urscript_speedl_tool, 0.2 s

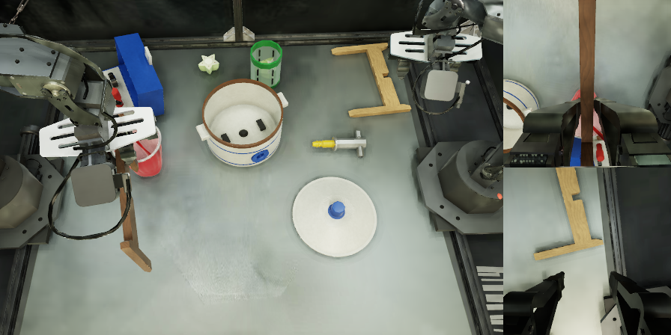R 323 625 512, 6 99 12, 99 -5 -11, 48. L -207 556 288, 0 100 -1, -97 -1 -24, 12. Camera 778, 0 90 44, 100 0 0

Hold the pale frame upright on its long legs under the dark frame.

speedl(in_tool([0.067, 0.001, 0.083, 0.06, -0.12, -0.12]), a=5) # right
rq_move(27) # right
speedl(in_tool([0.001, 0.003, 0.000, 0.00, 0.00, 0.00]), a=5) # left
rq_move(255) # left
